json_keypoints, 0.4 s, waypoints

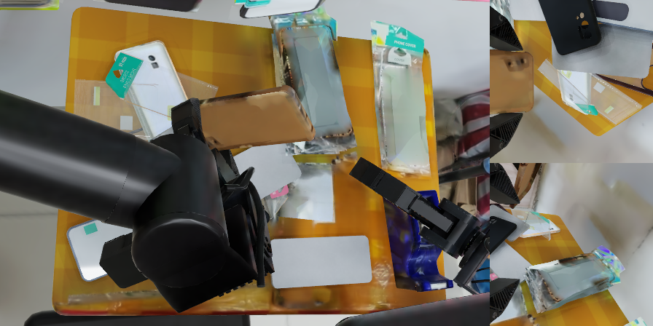R 298 -181 153, 64 58 -51, -4 -63 -78, 89. L 356 21 137, 71 -13 -69, 62 57 54, 77. Camera 154 194 903, 19 -27 -94, -6 -96 27
{"right": {"points": [221.6, -251.0, 213.2, 300.0, -146.7, 194.9, 295.7, -215.2, 110.4]}, "left": {"points": [269.8, 36.8, 219.9, 385.6, 49.4, 163.3, 325.4, -6.4, 111.3]}}

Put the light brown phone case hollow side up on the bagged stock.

{"right": {"points": [246.7, -233.7, 213.0, 324.4, -125.7, 212.5, 317.1, -181.8, 112.8]}, "left": {"points": [277.7, 44.2, 211.5, 400.0, 31.0, 177.6, 349.0, -4.2, 117.4]}}
